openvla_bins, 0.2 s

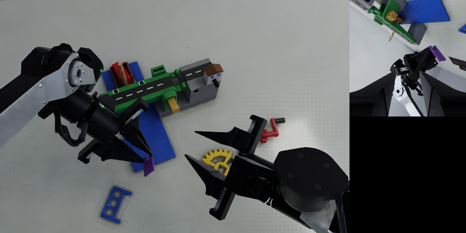R 36 50 460, -76 -35 56, -39 92 5, 41. L -61 75 531, 66 59 47, -74 62 26, 23. Camera 636, 0 -42 -91

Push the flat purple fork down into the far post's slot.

128 128 128 128 128 128 122 140 119 124 110 131 104 0
